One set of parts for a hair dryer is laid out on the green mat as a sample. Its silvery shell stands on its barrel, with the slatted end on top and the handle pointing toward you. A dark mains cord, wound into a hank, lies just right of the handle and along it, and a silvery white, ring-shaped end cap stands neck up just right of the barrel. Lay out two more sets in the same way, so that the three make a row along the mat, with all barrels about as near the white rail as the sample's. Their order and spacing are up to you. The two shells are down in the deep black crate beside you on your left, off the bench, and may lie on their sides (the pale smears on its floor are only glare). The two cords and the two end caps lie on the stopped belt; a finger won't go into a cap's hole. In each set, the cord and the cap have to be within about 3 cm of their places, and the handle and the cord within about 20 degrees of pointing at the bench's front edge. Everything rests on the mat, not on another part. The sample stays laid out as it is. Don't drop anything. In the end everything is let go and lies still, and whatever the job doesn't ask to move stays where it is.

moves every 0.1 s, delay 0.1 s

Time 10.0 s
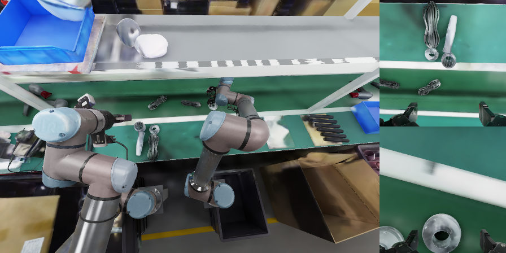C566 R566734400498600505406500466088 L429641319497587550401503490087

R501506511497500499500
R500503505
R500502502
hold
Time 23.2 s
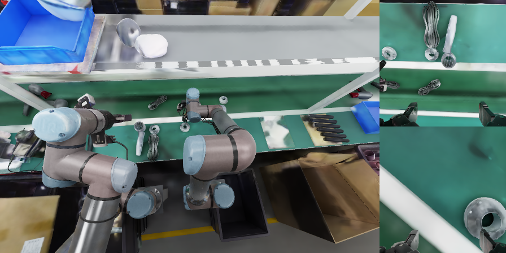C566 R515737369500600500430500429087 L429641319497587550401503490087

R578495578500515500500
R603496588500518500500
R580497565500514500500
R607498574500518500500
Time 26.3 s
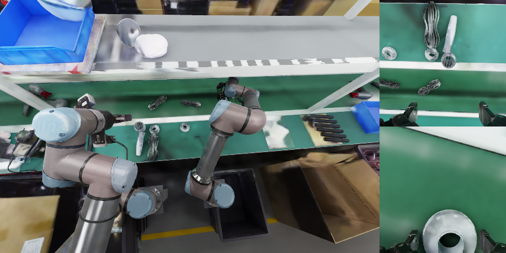C566 R591748422500600500406500465087 L429641319497587550401503490087

R500497500
R500497500
R500497500
R500497500
R500497501
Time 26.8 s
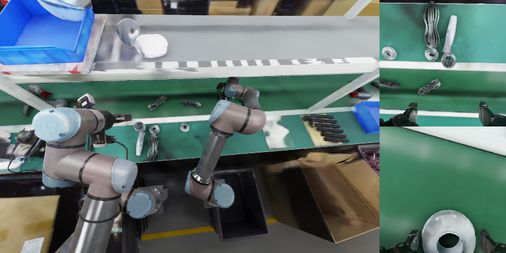C566 R591748422500600499406500465087 L429641319497587550401503490087

hold
hold
hold
hold
R500501500500500500460
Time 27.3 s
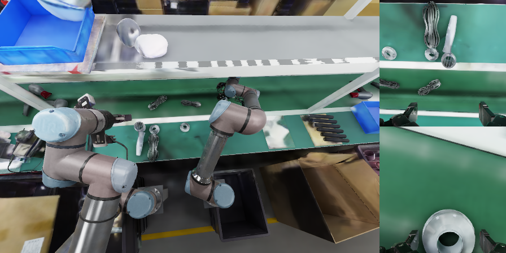C566 R591747422500600500406500465087 L429641319497587550401503490087

R500501500500500500460
R500501500500500500460
hold
R500501500500500501460
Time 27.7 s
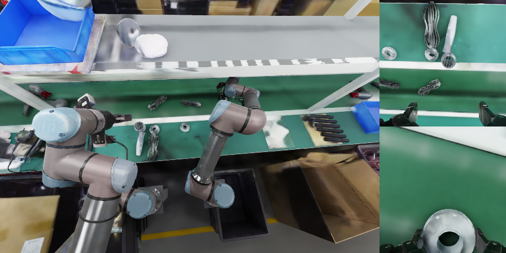C566 R591747422500600500406500465075 L429641319497587550401503490087

R500501500500500501460
R500501499500500500460
hold
hold
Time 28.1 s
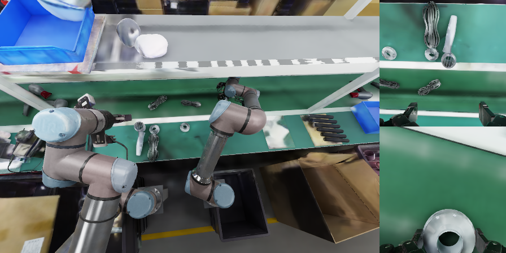C566 R591747423500600500406500465075 L429641319497587550401503490087

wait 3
R501501499
hold
hold
R499495498
R497489497
R496483497
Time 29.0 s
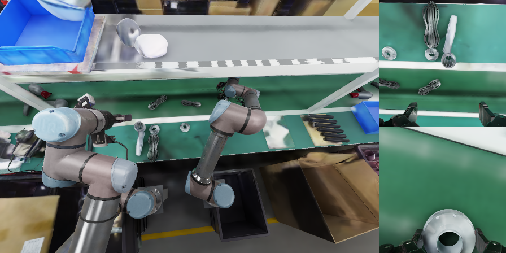C566 R591747422500600500406500465075 L429641319497587550401503490087

R494478497
R493475497
R492474497
R493476498
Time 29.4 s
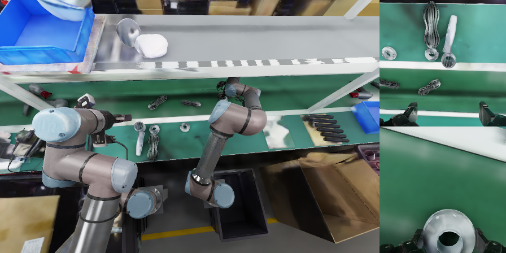C566 R590743422500600500406500465075 L429641319497587550401503490087

R495482498
R496488499
R498492500
R498494501
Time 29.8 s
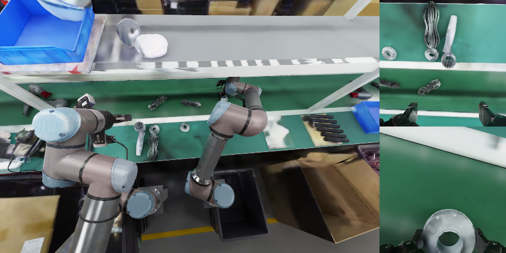C566 R589739421500600499406500465075 L429641319497587550401503490087

R499496501
R499497501
R500497501
hold
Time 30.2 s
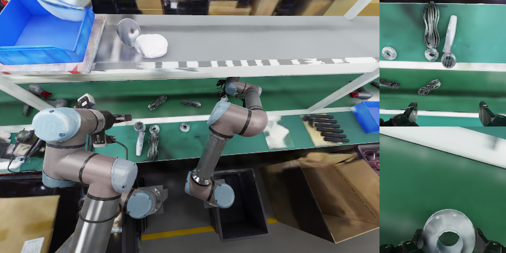C566 R588738421500600500406500465075 L429641319497587550401503490087

hold
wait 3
R492501501
R471500506500498501490
R437498511500496501490
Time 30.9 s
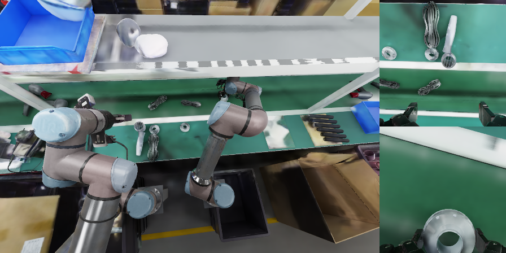C566 R588738421500600500406500465075 L429641319497587550401503490087

R395496515500493501490
R351494514500490500490
R372496510500491500490
R342494503500489500490
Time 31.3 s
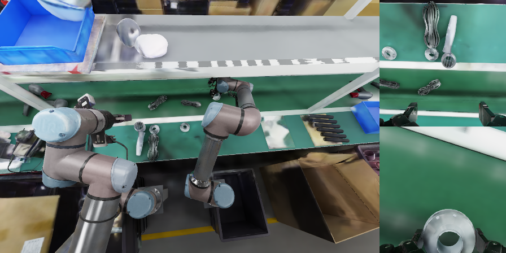C566 R567736425500600500408500460075 L429641319497587550401503490087

R381496499500492500490
R346494488499490500490
R380496488499492500490
R340494473499489500490
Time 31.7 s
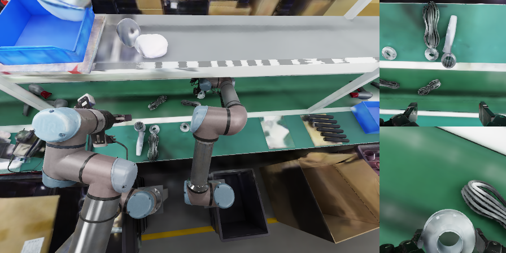C566 R533735425500600500412500453075 L429641319497587550401503490087

R375496476499491500490
R336494456500488500490
R373496463500491500490
R337493440500488500490
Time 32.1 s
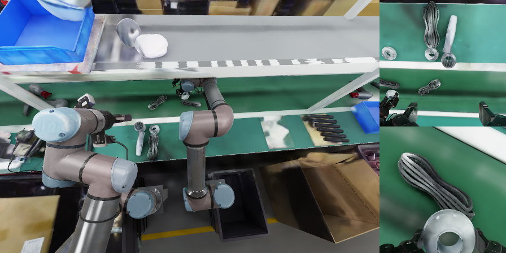C566 R499733420500600500416500446075 L429641319497587550401503490087

R375495450499491500490
R408497460499493500490
R381495438499491500490
R408497450499493500490
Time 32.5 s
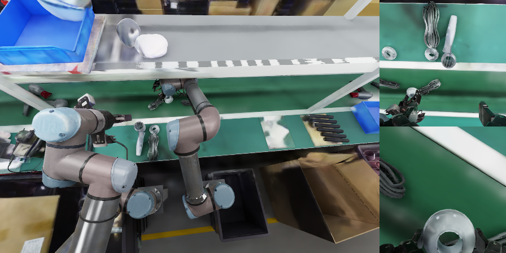C566 R468731408500600500420500439075 L429641319497587550401503490087

R370495420500490500490
R398496434500492500490
R374495408500490500490
R405496426500492500490
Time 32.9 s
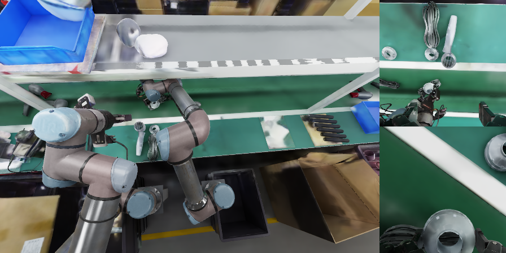C566 R441729393500600500425500434075 L429641319497587550401503490087

R390495404499490500490
R418497425499493500490
R409496409499492500490
R410496402500491500490
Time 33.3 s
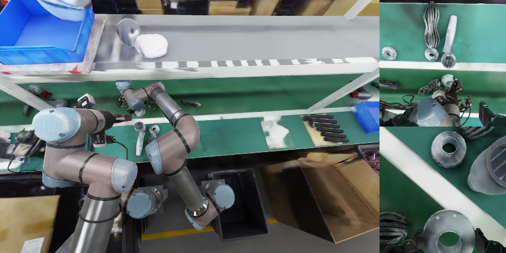C566 R417728374500600500430500429075 L429641319497587550401503490087

R430497421500493499490
R437497424500493499490
R454498441500495499490
R469500458500497500490
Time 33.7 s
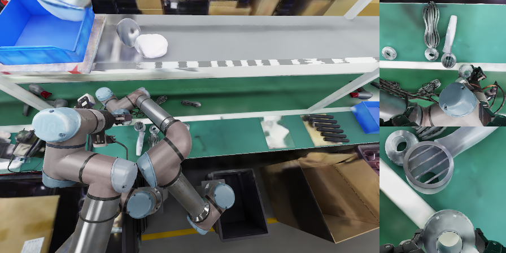C566 R398726354500600500435500424075 L429641319497587550401503490087

R481501473
R490502485
R495502493
R498502496
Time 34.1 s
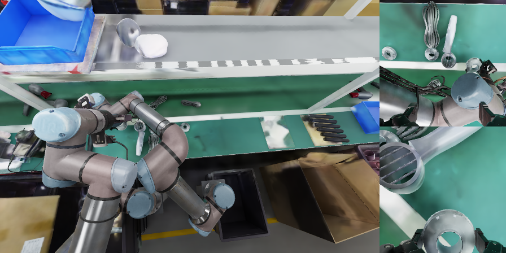C566 R392726346500600500436501423075 L429641319497587550401503490087

R499502498
hold
hold
hold
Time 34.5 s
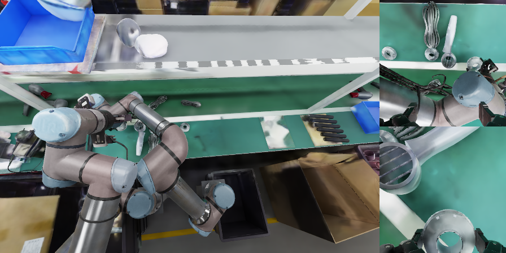C566 R392726345500600500436500423075 L429641319497587550401503490087

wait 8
R494519498
R483557493
R477576490
R480569490
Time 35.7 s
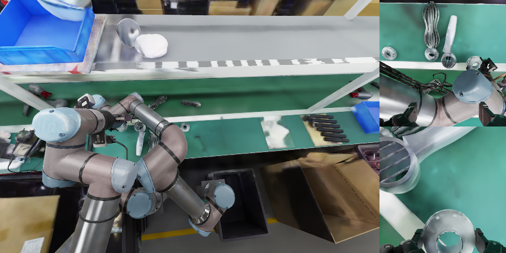C566 R390731345500600500436500423075 L429641319497587550401503490087

R486550492
R492529495
R496515497
R498507498
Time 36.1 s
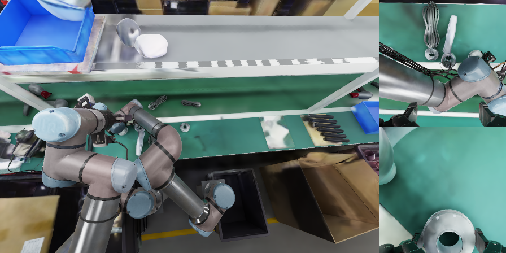C566 R386745344500600500436500423075 L429641319497587550401503490087

R499503498
hold
hold
R501498500
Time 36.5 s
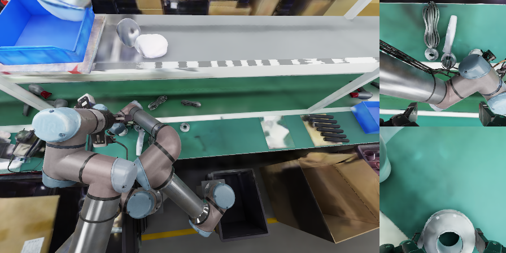C566 R386747343500600500436500423075 L429641319497587550401503490087

R501497501
R501497501
R500497501
R500497501
R500498501
hold
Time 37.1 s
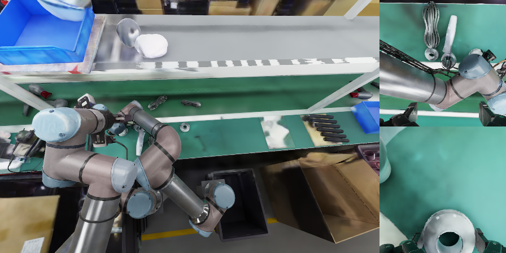C566 R386746343500600500436500423075 L429641319497587550401503490087

hold
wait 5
R500501500500500500514
R500501500500500500513
R500501500500500500513
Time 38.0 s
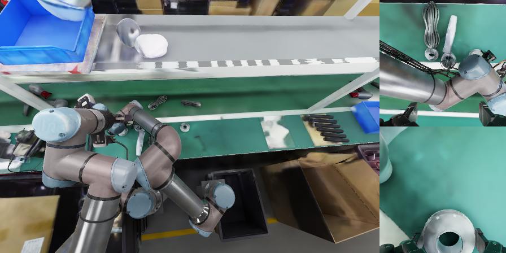C566 R386746343500600500436500423075 L429641319497587550401503490087

R500501500499500499513
R500501499499500499509
hold
hold
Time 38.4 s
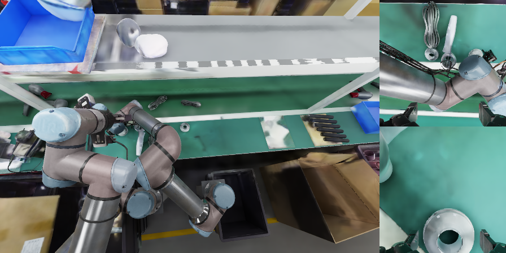C566 R386746343501600500436500423088 L429641319497587550401503490087

hold
hold
hold
hold
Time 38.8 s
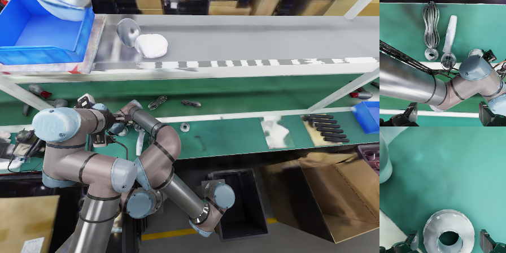C566 R386746343501600499436500423088 L429641319497587550401503490087

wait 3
R500494500
R500488500
R501482500
R500476500
R500473501
R500479501
R500485501
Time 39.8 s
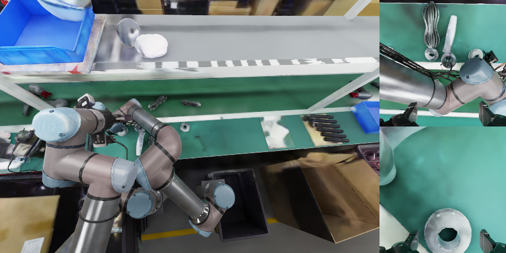C566 R386742343501600499436500423088 L429641319497587550401503490087

R500490501
R500494501
R500495501
R500497501
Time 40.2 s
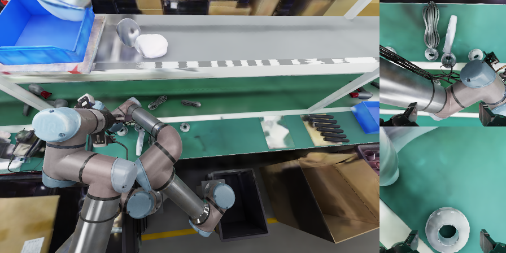C566 R386739343501600499436500423088 L429641319497587550401503490087

hold
hold
hold
hold
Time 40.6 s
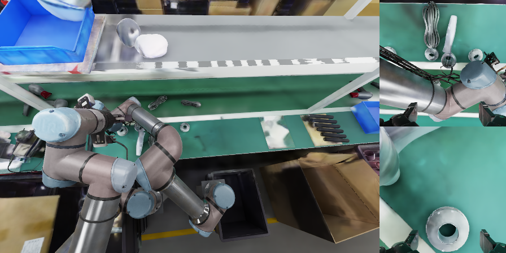C566 R386738343501600499436500423088 L429641319497587550401503490087

hold
R503501503
R511500512500498501500
R523499526500496501500
R539498543500494501500
R557496560500492500500
R575495574500490500500
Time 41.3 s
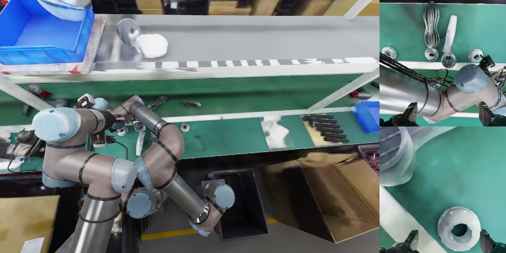C566 R391738349500600499438500421088 L429641319497587550401503490087

R593494585500488500500
R577496568500490500500
R589495572500489500500
R602495574500488500500
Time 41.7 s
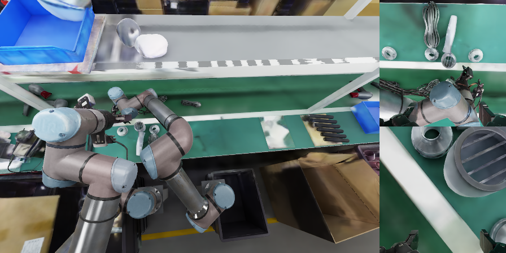C566 R407737365500600500445500417088 L429641319497587550401503490087

R584496559500490500500
R600496564500489500500
R614495564500487500500
R594496550500490500500
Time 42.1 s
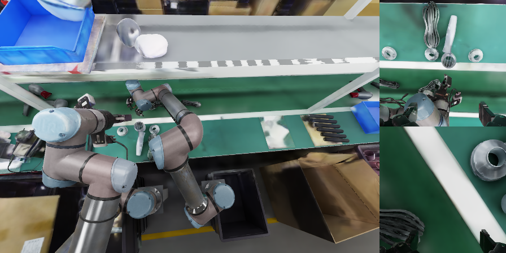C566 R432735383500600500453500412088 L429641319497587550401503490087

R609496552500488500500
R619496549500487500500
R597497538500489500500
R608496537500488500500
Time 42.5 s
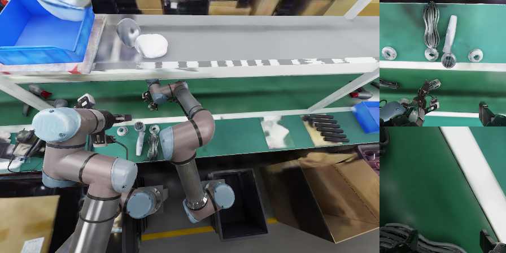C566 R457734396500600500462500407088 L429641319497587550401503490087

R614496532500488500500
R623496529500487500500
R625496525500487500500
R618497519500488500500
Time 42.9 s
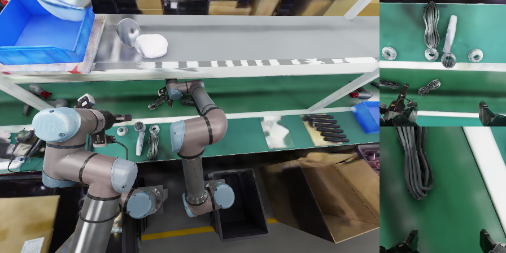C566 R484733404500600500472500404088 L429641319497587550401503490087

R604498513500489500500
R585498507500491500500
R562499504500493500500
R540500501500496500500
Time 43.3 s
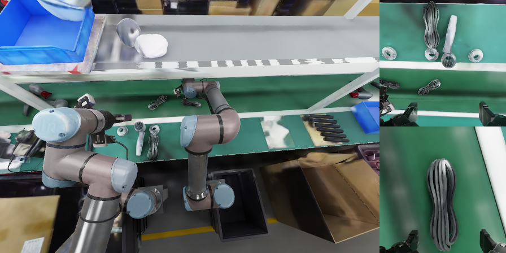C566 R510732408500600500481500402088 L429641319497587550401503490087

R523500500
R512501499
R506501499
R503501499
